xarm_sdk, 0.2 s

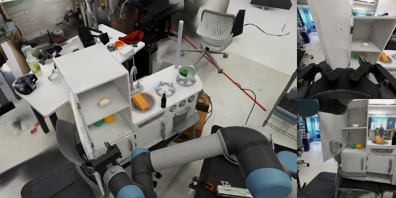R 748 363 520, 83 -47 -31, -49 -87 1, 85. Camera 371 689 1312, 28 -62 -74, -91 -42 0
arm.set_servo_cartesian([748.2, 363.4, 520.0, 178.6, -72.0, -27.8])
arm.set_gripper_position(846)

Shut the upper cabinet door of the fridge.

arm.set_servo_cartesian([736.8, 351.7, 523.9, 179.2, -72.2, -28.4])
arm.set_gripper_position(845)
